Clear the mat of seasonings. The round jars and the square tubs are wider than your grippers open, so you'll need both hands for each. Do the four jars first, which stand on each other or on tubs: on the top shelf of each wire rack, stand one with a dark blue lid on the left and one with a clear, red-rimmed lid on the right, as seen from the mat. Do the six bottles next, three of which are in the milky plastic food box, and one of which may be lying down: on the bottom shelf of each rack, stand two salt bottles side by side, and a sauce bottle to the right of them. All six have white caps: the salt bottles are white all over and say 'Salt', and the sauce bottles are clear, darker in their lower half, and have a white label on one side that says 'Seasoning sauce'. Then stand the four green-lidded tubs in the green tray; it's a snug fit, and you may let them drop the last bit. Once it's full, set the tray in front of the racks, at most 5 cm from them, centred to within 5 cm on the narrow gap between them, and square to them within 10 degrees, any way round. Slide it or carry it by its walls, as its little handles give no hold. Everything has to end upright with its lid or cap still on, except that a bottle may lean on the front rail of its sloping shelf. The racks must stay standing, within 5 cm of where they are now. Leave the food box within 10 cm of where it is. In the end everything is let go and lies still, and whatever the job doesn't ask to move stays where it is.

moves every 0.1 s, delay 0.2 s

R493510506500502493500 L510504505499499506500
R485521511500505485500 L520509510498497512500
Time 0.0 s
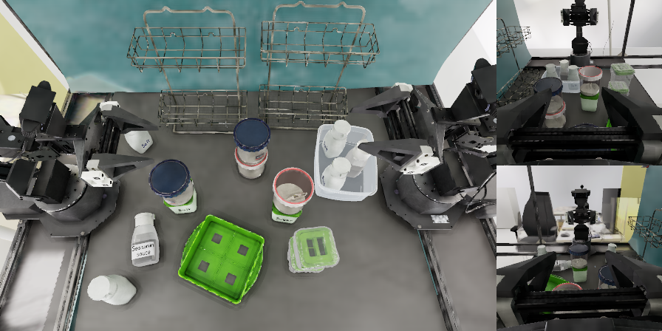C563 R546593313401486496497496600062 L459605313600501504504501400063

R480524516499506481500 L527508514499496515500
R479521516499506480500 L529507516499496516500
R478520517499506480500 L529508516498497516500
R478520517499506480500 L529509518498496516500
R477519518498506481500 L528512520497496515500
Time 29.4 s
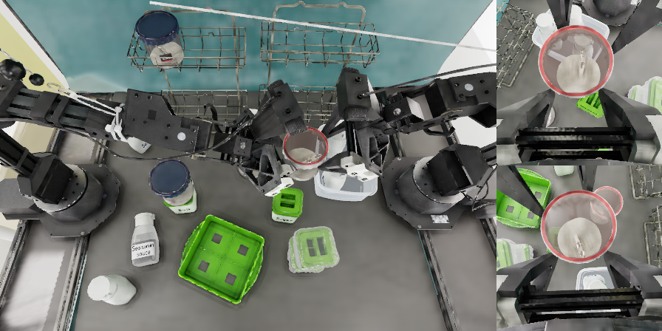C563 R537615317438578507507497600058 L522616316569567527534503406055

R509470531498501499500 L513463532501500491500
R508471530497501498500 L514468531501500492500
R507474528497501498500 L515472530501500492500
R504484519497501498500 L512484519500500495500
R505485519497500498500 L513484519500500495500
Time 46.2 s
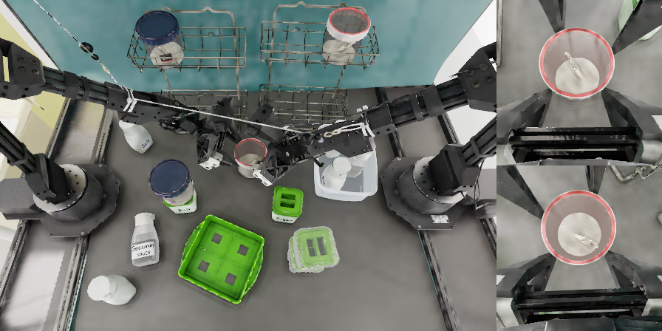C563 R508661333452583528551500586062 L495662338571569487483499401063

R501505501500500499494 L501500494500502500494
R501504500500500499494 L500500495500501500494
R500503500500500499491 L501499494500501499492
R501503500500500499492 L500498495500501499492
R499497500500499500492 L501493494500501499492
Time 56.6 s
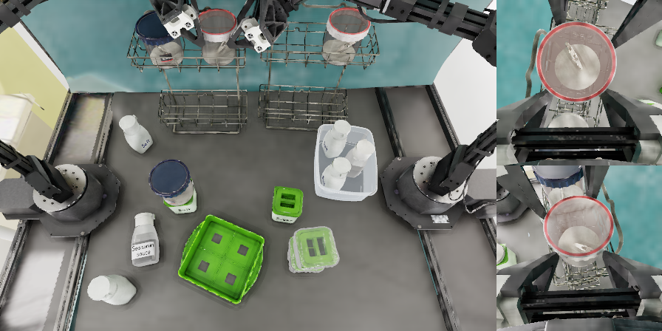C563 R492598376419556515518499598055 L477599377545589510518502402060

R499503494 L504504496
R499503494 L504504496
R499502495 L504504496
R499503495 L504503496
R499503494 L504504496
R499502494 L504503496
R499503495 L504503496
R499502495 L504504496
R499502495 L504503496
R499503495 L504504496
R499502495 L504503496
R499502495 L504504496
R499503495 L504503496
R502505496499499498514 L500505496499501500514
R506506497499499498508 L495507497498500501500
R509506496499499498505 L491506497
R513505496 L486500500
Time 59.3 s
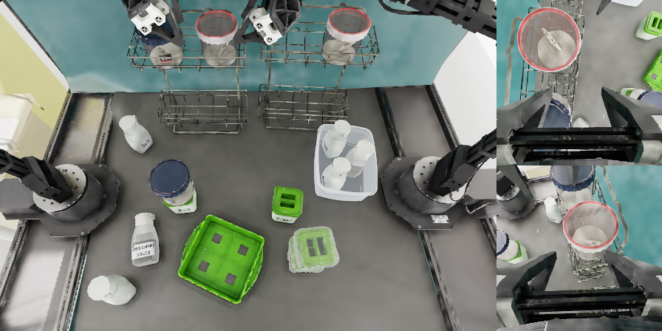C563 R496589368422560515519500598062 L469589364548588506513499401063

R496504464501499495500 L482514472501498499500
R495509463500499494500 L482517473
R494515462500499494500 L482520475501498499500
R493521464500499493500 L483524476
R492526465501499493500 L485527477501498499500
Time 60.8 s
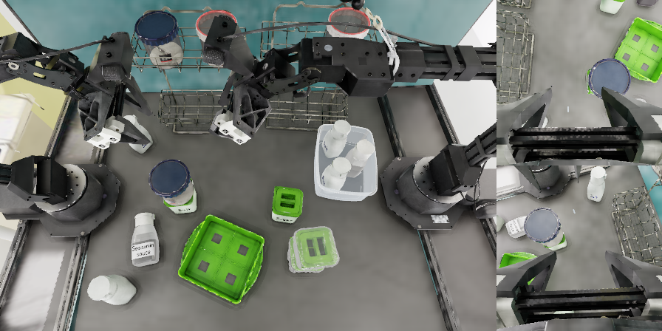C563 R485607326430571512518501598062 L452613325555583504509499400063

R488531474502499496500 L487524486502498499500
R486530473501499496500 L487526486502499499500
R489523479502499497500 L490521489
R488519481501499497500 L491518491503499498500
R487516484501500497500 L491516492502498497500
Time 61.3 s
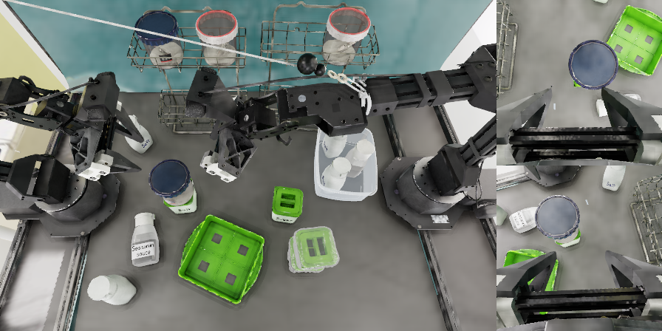C563 R479621314434574511518501598062 L446623315558581504508498400063

R488515485501500497500 L492514492503499497500
R489513488501500497500 L496513495503499498500
R490510492 L500511498503499499500
R491509496501500498500 L501510501
R493506497 L502509503502498499500
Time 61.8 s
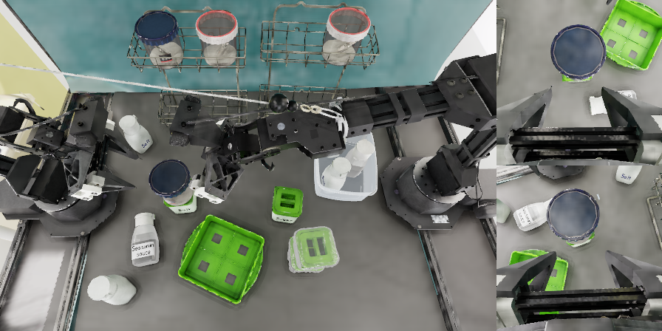C563 R474628308436577510518501598062 L443628309562579504508499400063

R495503497 L502507504502498499500
R495502498 L504506505
R494502499 L507506505
R494502500 L509507506502498499500
R493503500 L509508506
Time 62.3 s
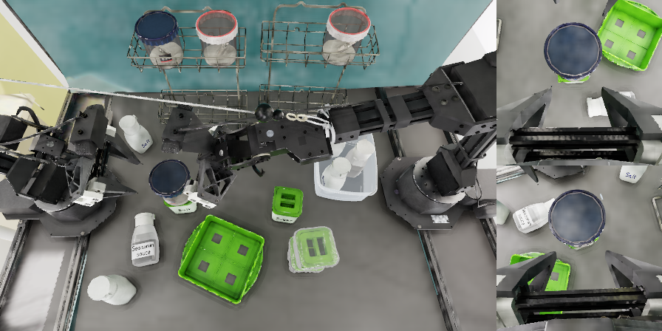C563 R471631307437577510518502598062 L444630307564577503508498400063

R496501501 L506506507502498500500
R498499500 L504505508502497501500
R499498501 L502505508502497502500
R499497501 L502505508502497502500
R499497501 L502504508502497501500
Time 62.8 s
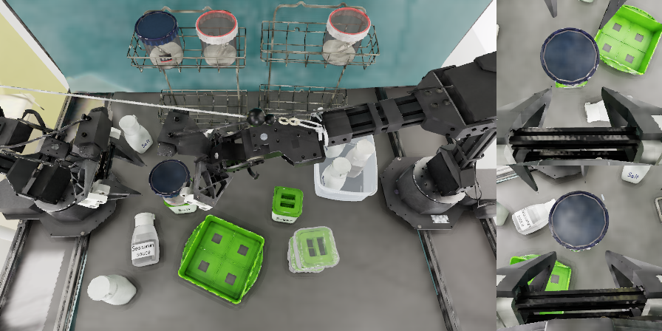C563 R470632307437577510518502598062 L446631307565576503507498400063

L502504509502497501500
L502503507502498501500
L501502505
L500501502
hold
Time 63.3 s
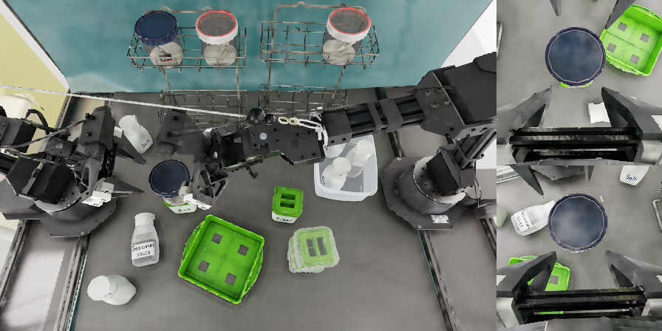C563 R469631308437577511518500598062 L446632309564577505509499400063

hold
hold
hold
R500515501500500498500 L501512501500500501500
R500530502501499497500 L502525502501500502500
R501527502 L501522502
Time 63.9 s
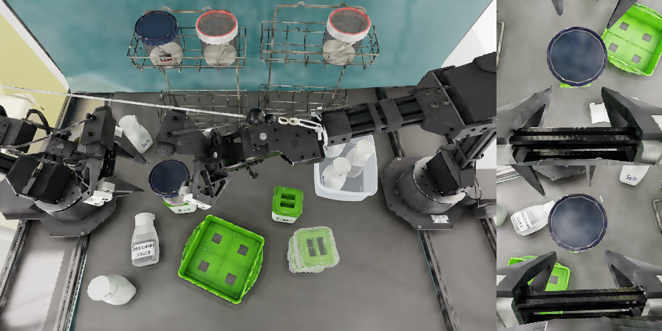C563 R469632308437577511518500598062 L446632309564577506509500400063

R498523503 L504518501
R494519503 L506517501
R492514504499501500500 L510510500
R490504504 L512501500498499499500
R491497505499502502500 L510496500
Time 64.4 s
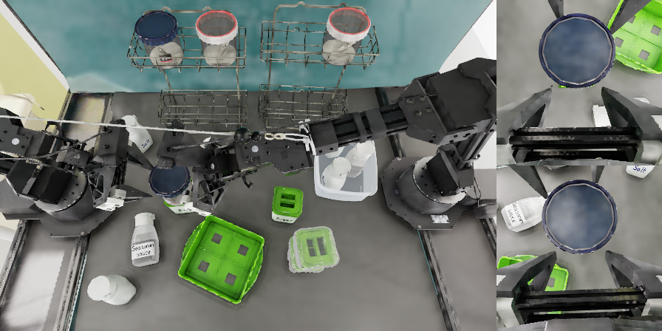C563 R467642307439579511516499599062 L448642309562578506508501400063

R494496506 L509492500499499497500
R496496506 L507491498499499497500
R497496506499502501500 L506491498
R499497506 L505492498
R499498505 L504493498
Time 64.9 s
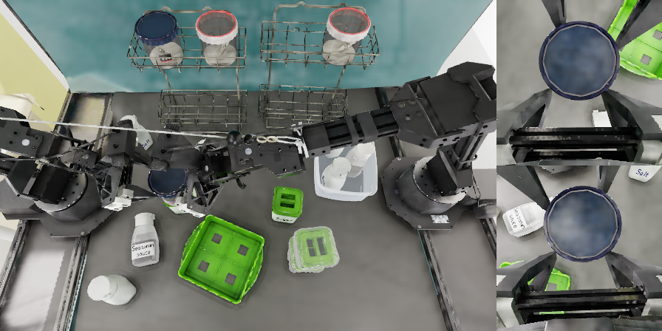C563 R465641307438578511517499599062 L450642310562578506510500401063

R499498504499501501495 L504493498499501498494
R499498504499501501495 L504493498500501498494
R500498503499501501492 L503494499500500498493
R500497501500500501495 L502496500500500499495
R500491500500500502495 L502494499
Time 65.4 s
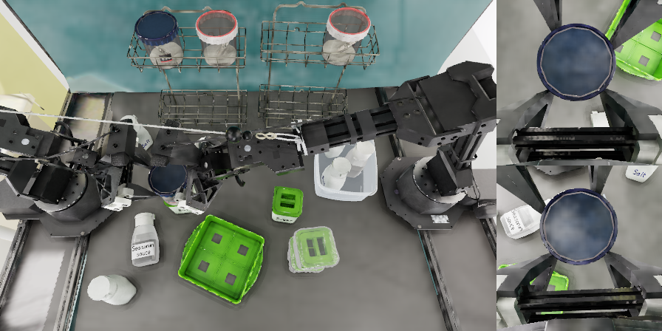C563 R465641308438578511518500598058 L450641309563578506510500400058

R500485500500500503495 L502492499
R500479500500500503505 L502486499500500498506
R500473500 L502482499
R500471499 L501479499
R499470499 L501478499
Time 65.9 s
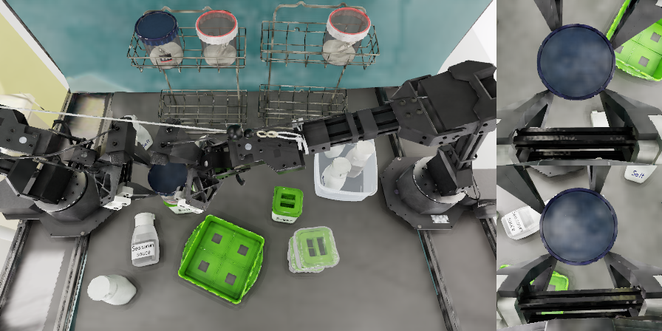C563 R465639308438578511519500598058 L450638310562578507510500401058

R500470498 L501476499
R500469499500499501500 L501474499
R500475499 L501482498
R499483499 L501489498
R499489499 L501494499
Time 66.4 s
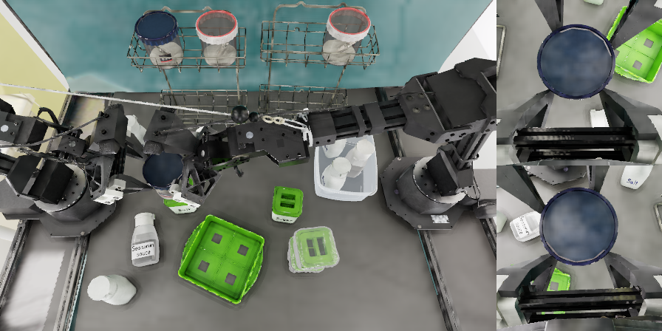C563 R465632308438578511519501598057 L450631310563578507510500401058

R499491500 L501496499
R500490500 L501497499
R500491499 L501497499
R499490500 L501497500
R499492499 L501498500
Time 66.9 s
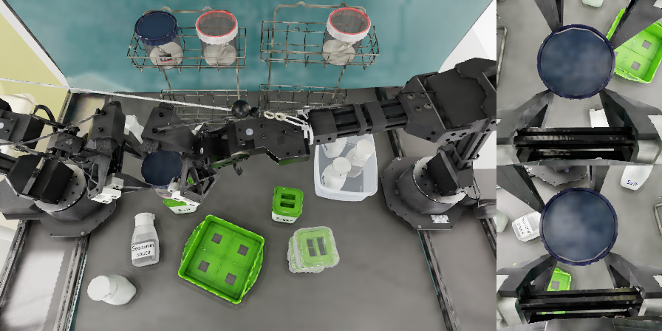C563 R465630308439578511518501598057 L450629309563577506510500401058

R499494500
R499494500
R499494499
R499494500
R499494500
R499494499
R499494500
R499494500
R499494500
R499494500
R499494500
R499493499
R499494500
R499494499
R499494500
R506486503 L506493501
R513479504 L512486503
R519474509501500500500 L518479506
R522473510 L521477509500500500500
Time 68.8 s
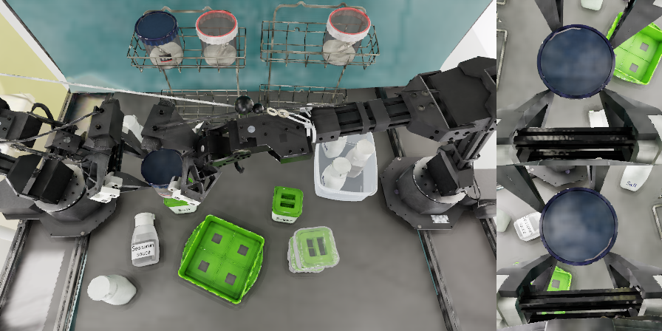C563 R467627308438578510518501598057 L452626309564576506510499400057

R524472512501500499500 L523477512
R524472514 L524475513500500499500
R526473516500500499500 L525475515
R527474517500500498500 L526474516
R528476520 L528474518500500500500
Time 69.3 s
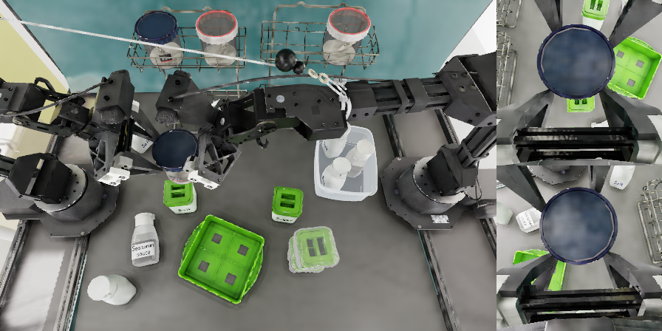C563 R477614312439579511517500598056 L462614314566575505509500400057

R528477521500500498500 L528475520500500499500
R529479524499500497500 L529475522
R529481525499500497500 L530475524499500499500
R528484525499500497500 L529478524
R526487525499501497500 L528480523499500499500
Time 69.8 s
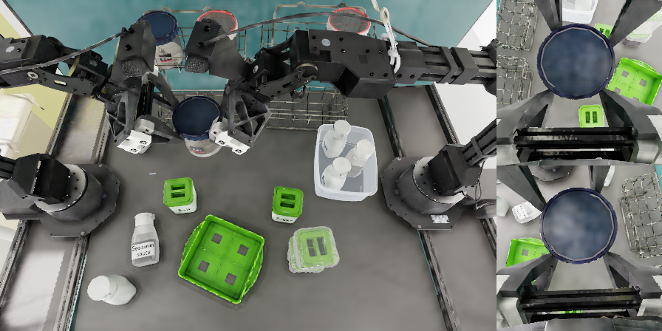C563 R489600322440580510517500599056 L474601323568573507509501400057

R519494518499501497500 L520487517
R517495519 L519488517499501499500
R518493523 L521487520
R515493520 L519488517
R516493521 L519488519498500498500
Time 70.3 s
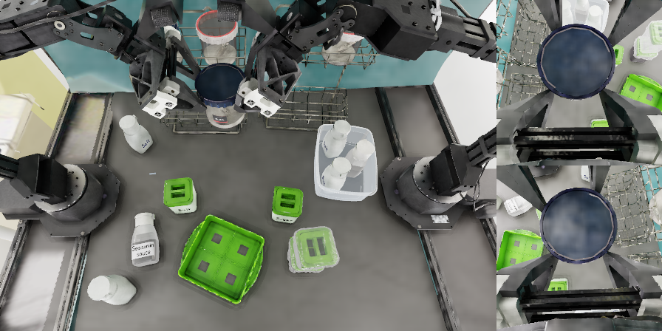C563 R499592332442580511517499599056 L485593334569572507509501400057

R517494524 L521486521
R513495519498500499500 L517488517
R513497521497500498500 L518490519
R515497524497500497500 L520488521498501498500
R511499519498500498500 L516490516
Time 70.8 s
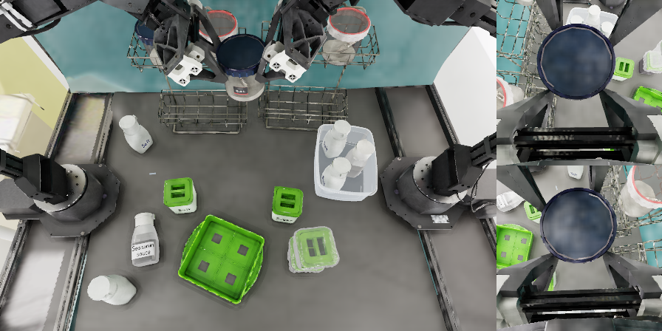C563 R508587343442581511517499599055 L493588344570571507510501400057

R511500520498500498500 L517490516499502498500
R514499523497499498500 L520489519499502498500
R509503518497499498500 L515491514498502498500
R508505520497499497500 L515492515498502498500
R509506524496499497500 L517489518499502498500
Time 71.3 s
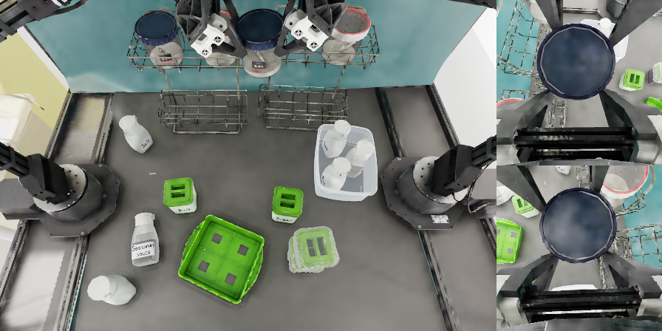C563 R515583353443582511517498598055 L500585355571570508510502400057

R511507529496499497500 L520489523499502498500
R511510531496499496500 L521490524498502498500
R511509529496499497500 L519491524499502498500
R509508526496499498500 L518493520498502498500
R503508517496499498500 L512493510498502498500
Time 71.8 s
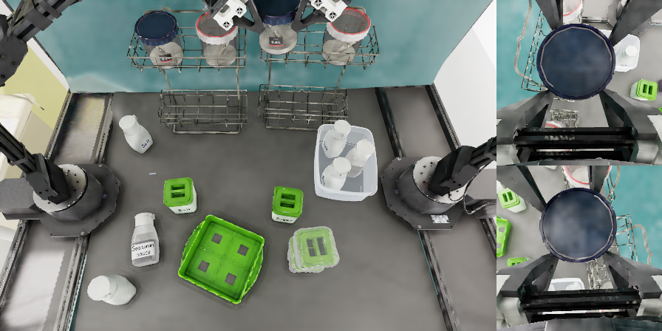C563 R524580367445583512517497598055 L510582369571570508509502400057

R501508513496498499500 L509494508498502498500
R500509511496498499500 L508496507
R500509511496498499500 L507496506
R497510507496499499500 L505497503
R495511504496499499500 L502498500
